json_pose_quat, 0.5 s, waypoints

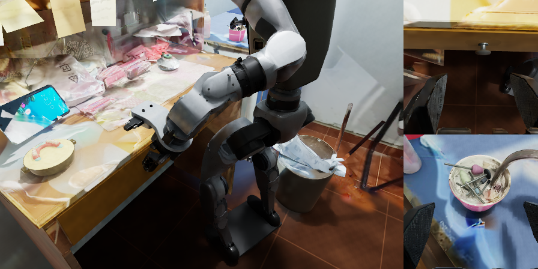R 316 -183 194, 77 -28 -57, -34 -94 0, 82. L -50 393 101, 50 18 -85, 35 -94 1, 60. Camera -422 548 467, 63 -47 -62, -59 -81 0
{"right": {"position": [0.316, -0.183, 0.194], "rotation": [0.079, 0.873, -0.153, 0.457], "gripper": 0.082}, "left": {"position": [-0.050, 0.393, 0.101], "rotation": [0.046, -0.946, -0.171, -0.272], "gripper": 0.060}}

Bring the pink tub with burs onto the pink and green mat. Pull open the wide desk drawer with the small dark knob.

{"right": {"position": [0.329, -0.191, 0.174], "rotation": [0.079, 0.873, -0.151, 0.456]}, "left": {"position": [-0.033, 0.392, 0.074], "rotation": [0.041, -0.946, -0.167, -0.276], "gripper": 0.048}}
